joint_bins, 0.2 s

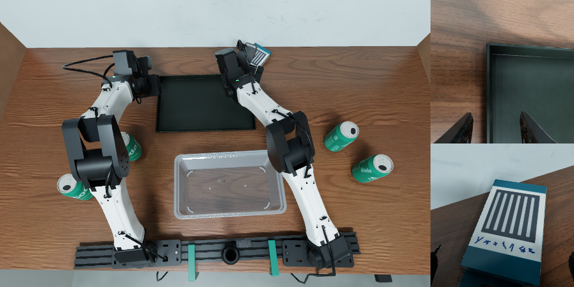R joints 26 156 129 -14 42 29, 644 -70 62, 80 -36 -48, -41 -91 0, 100. L joints 3 130 96 -24 15 -4, 554 260 58, 55 -21 -81, 2 -97 26, 36. Camera 49 34 808, 35 1 -94, 0 -100 -2

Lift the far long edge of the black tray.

128 128 128 128 128 128 255 127 137 130 137 127 127 86
